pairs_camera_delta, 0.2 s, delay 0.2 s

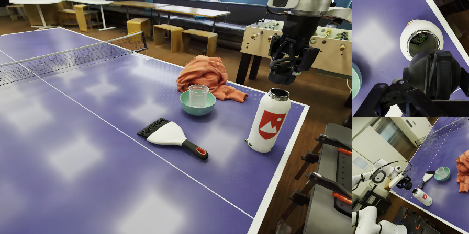R 311 -122 552, -1 80 60, 24 58 -78, 68. Camera 506, 2 -81 -58

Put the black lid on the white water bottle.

position x=+20 y=+9 z=+22 rotation rx=-1.1 ry=+0.1 rz=+1.0 grip=-40
